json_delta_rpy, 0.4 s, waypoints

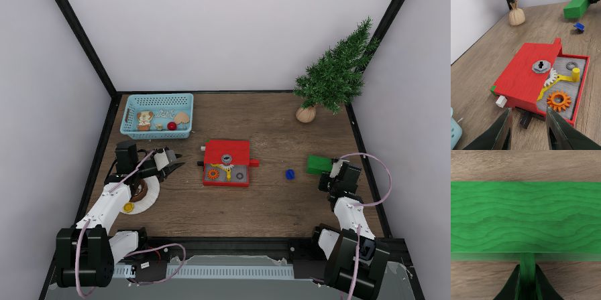R 253 -389 53, 66 -17 -73, -24 -97 1, 10. L 271 167 172, 45 -83 -34, -89 -38 -24, 26. Camera -168 -8 952, 52 2 -85, 0 -100 -2

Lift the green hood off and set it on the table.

{"right": {"position": {"x": 21.4, "y": -12.7, "z": -2.0}, "rotation": {"roll": -1.3, "pitch": -6.1, "yaw": 3.5}, "grip": 0.00}, "left": {"grip": 0.29}}
